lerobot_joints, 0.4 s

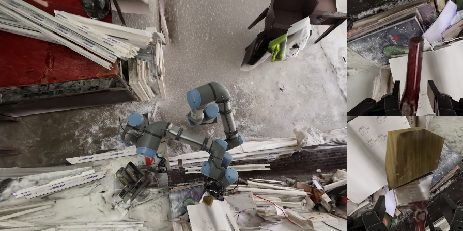R joints -28 -122 -52 -98 57 95, 579 182 355, 47 -28 -84, -55 -83 -3, 72. L joints -75 -81 -129 -24 61 205, 545 192 271, 63 -32 -71, 37 93 -10, 37. Camera 262 -31 1638, -18 2 -98, 11 99 0
{"right_j1.pos": -28.2, "right_j2.pos": -121.8, "right_j3.pos": -52.0, "right_j4.pos": -97.9, "right_j5.pos": 56.7, "right_j6.pos": 95.4, "right_grip.pos": 82, "left_j1.pos": -74.5, "left_j2.pos": -80.9, "left_j3.pos": -129.2, "left_j4.pos": -23.9, "left_j5.pos": 61.2, "left_j6.pos": 204.8, "left_grip.pos": 43}

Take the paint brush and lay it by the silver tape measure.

{"right_j1.pos": -29.2, "right_j2.pos": -121.8, "right_j3.pos": -54.9, "right_j4.pos": -94.5, "right_j5.pos": 56.7, "right_j6.pos": 94.3, "right_grip.pos": 82, "left_j1.pos": -74.5, "left_j2.pos": -80.9, "left_j3.pos": -129.2, "left_j4.pos": -23.9, "left_j5.pos": 61.2, "left_j6.pos": 204.8, "left_grip.pos": 0}
